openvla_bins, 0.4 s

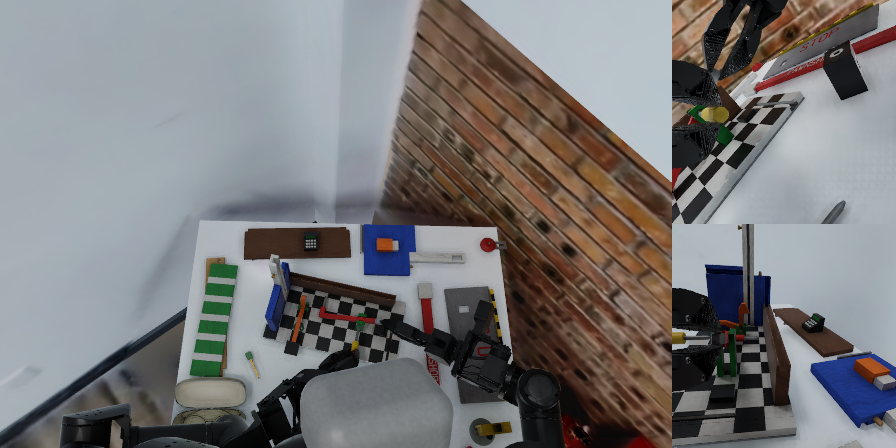R 119 233 1158, -80 -25 54, 39 46 80, 12. L 38 297 1155, 62 -34 70, -71 14 69, 14. Camera 1248, 2 -41 -91

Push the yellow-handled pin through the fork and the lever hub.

128 128 128 128 128 128 0 130 125 129 128 128 128 0
